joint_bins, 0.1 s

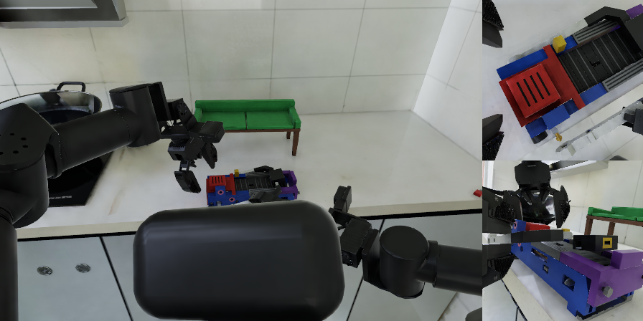R joints -64 -72 86 -131 -149 -16 2, 493 -62 54, 69 71 -16, 1 -23 -97, 12. L joints -109 23 -109 -63 32 5 -68, 612 59 45, 11 -34 -94, -86 44 -26, 79. Camera -67 20 562, 83 -7 -55, -8 -100 0

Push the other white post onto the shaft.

128 128 128 129 128 128 128 0 128 128 128 128 128 128 128 248
